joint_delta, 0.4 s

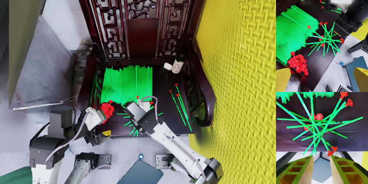R joints 44 79 68 -68 8 44, 205 -58 152, 21 4 -98, 1 -100 -4, 25. L joints -6 53 72 -78 33 38, 176 123 279, 38 -57 -73, -81 -58 4, 94. Camera 75 -45 906, 36 1 -93, -1 -100 -2

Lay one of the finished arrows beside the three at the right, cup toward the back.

R473582556464413687499
